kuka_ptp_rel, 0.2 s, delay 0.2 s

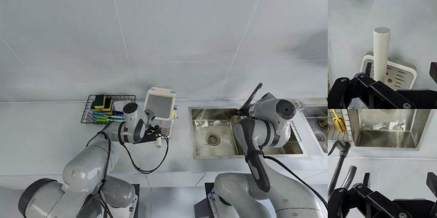R joints -4 -64 -7 -161 -3 126 -8, 349 -364 395, 50 0 -87, -2 100 -1, 88. L joints -18 -32 -8 -164 -21 136 -13, 313 125 198, 3 -20 -98, -6 98 -20, 88. Camera -135 48 1194, 54 0 -84, -2 -100 -1

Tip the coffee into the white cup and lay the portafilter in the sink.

L: PTP_REL {A1 -0.28, A2 0.40, A3 -0.33, A4 0.14, A5 0.05, A6 0.41, A7 0.09}
